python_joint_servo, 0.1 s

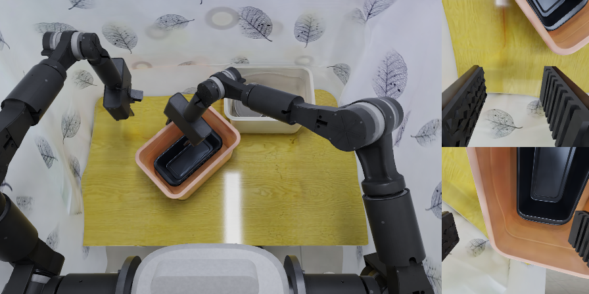R joints 23 105 130 61 -18 44 84, 462 116 248, 3 38 -93, -69 -66 -29, 80. L joints -70 93 86 -94 -3 -66 -96, 506 250 335, 0 -1 -100, -100 -4 0, 36. Camera 73 -32 1182, 34 1 -94, 0 -100 -2
right.servo_j([0.402, 1.835, 2.272, 1.068, -0.316, 0.761, 1.459])
right.gripper.move(0.080)
left.servo_j([-1.213, 1.632, 1.509, -1.636, -0.046, -1.145, -1.669])
left.gripper.move(0.036)

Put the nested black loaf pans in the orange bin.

finish()
